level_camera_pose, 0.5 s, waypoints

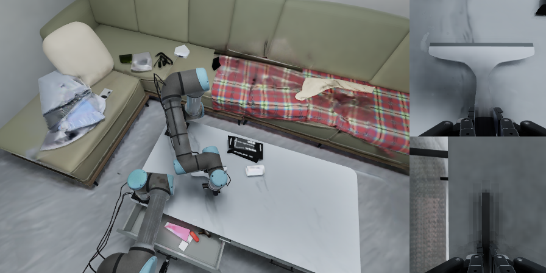R -222 1396 -69, 34 2 94, 1 -100 2, 11. L 52 1121 299, -3 99 16, 98 0 18, 28. Camera 1453, 0 87 49, 100 0 0
R445849233534502594501400502011 L513780325497599516598500518028

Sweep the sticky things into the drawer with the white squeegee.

R446849238534503594501400503000 L513788324494594533598500519000
